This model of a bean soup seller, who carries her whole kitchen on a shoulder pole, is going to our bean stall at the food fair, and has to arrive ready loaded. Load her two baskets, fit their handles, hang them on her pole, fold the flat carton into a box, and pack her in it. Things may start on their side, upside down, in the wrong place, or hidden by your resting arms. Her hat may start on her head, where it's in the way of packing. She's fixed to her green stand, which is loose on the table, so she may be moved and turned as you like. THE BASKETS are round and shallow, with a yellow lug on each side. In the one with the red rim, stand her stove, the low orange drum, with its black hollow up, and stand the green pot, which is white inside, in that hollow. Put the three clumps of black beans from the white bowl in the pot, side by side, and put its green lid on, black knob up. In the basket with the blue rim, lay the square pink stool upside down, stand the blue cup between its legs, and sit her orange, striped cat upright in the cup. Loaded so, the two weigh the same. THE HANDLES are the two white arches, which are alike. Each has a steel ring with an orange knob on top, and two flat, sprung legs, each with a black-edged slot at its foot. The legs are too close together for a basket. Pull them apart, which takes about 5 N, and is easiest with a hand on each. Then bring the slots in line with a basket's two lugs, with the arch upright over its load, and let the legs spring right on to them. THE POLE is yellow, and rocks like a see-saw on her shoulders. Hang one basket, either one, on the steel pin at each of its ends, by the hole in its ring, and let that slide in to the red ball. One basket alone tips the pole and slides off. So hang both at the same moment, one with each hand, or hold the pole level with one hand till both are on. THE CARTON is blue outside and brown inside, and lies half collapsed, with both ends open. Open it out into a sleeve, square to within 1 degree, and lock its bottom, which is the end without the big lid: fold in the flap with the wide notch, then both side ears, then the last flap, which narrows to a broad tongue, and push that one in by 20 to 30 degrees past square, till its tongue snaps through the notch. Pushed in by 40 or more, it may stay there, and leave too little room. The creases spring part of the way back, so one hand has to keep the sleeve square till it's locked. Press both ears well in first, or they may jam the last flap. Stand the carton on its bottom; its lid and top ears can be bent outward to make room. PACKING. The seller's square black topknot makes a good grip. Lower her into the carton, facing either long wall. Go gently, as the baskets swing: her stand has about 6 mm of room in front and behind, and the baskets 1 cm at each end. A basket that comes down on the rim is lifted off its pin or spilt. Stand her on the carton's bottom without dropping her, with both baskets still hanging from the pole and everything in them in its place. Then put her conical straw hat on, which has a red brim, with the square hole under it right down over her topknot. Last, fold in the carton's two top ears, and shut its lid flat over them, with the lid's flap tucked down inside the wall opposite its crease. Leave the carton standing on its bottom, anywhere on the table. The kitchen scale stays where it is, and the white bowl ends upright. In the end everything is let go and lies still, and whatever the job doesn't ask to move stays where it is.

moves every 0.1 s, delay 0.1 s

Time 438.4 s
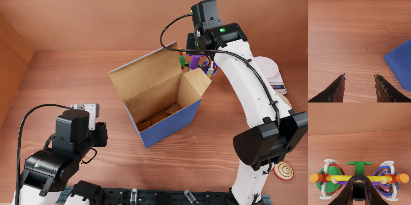C563 R538620370507573568599501488014 L447638298501577563600499499035

R499498501
R514486499501498500490
R529474497501496500490
R539464494500493500490
R546457493501493501490
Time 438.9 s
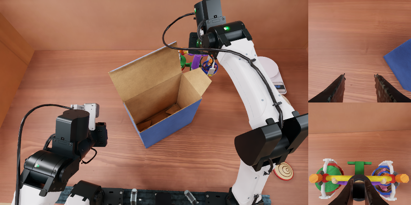C563 R541617369506574567600501491014 L447638298501577563600499499035

R543457492502491501490
R536462490501489501490
R526467483501488502490
R519470479503487502490
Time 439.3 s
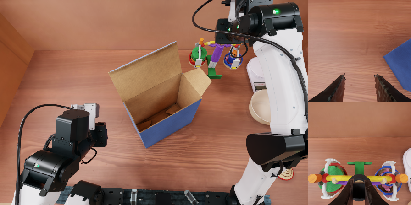C563 R556603366505572569600500494014 L447638298501577563600499499035

R514470473504486503490
R512470468504486504490
R512475465503486504490
R512482467501487503490
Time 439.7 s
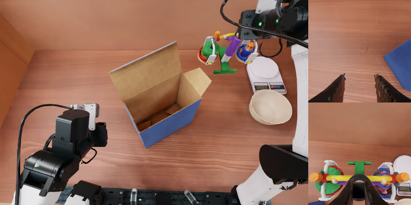C563 R565586355498565576600499503014 L447638298501577563600499499035

R511487471500486503490
R510488473499486503490
R506483475502484504490
R502475474506483505490
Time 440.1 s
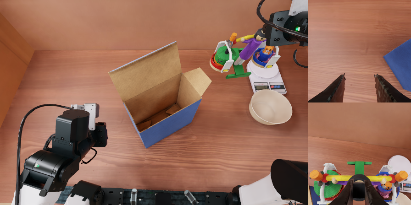C563 R571577342493563577599498510014 L447638298501577563600499499035

R495471470510480506490
R489472467511478507490
R482477468510477508490
R477486471507476509490
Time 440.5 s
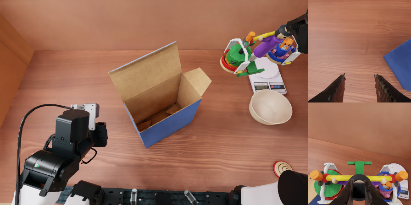C563 R574564329485553584598495520014 L447638298501577563600499499035

R467501479500478509490
R459510487495481508490
R467515498493485507490
R464516500492487506490
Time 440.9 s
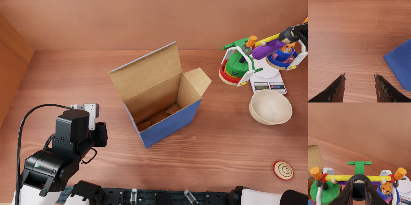C563 R566558318473546585594494533014 L447638298501577563600499499035

R462517499491490506490
R469516501491492506490
R469516497491494506490
R466517497490495504490
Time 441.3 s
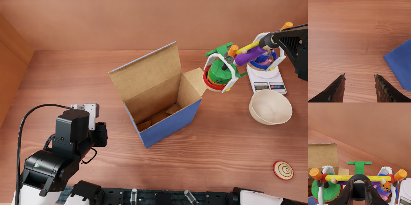C563 R556557314466547582591494541014 L447638298501577563600499499035

R471518502490496504490
R470518502489497504490
R467518501489497503490
R472518503490497503490
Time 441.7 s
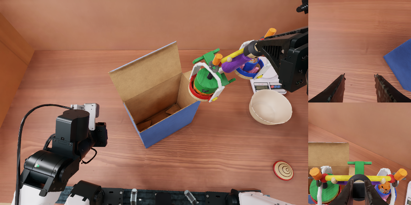C563 R546558309462549579589495546014 L447638298501577563600499499035

R471514501491498503490
R466512498492498502490
R472512502492499502490
R470513504492500502490
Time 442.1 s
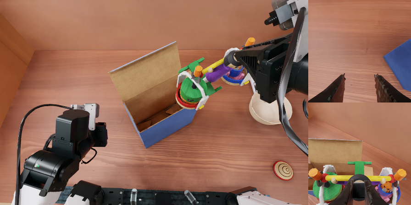C563 R536559304458551575586497551014 L447638298501577563600499499035

R466515506492501501490
R460518509491501500490
R459521514491502500490
R460525519491504499490
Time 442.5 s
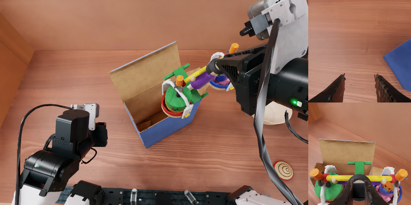C563 R527558300454551573584499554014 L447638298501577563600499499035

R461527522491504498490
R468527523491504497490
R470530523490504495490
R471529521491503495490
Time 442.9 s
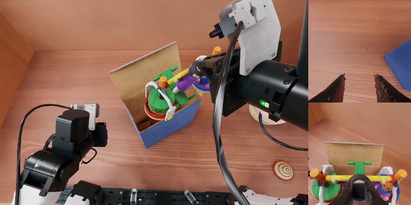C563 R520559301454552572585501553014 L447638298501577563600499499035

R472527518491502496490
R476524516492502497490
R478524516492502497490
R478525516492502496490
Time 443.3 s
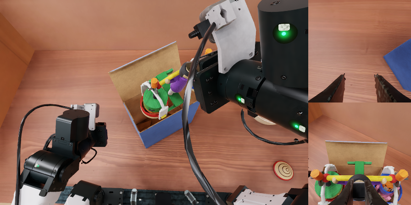C563 R516562302456555571585501552014 L447638298501577563600499499035

R478526516492501496490
R477526516492501495490
R478526515492501495490
R479525515493501496490
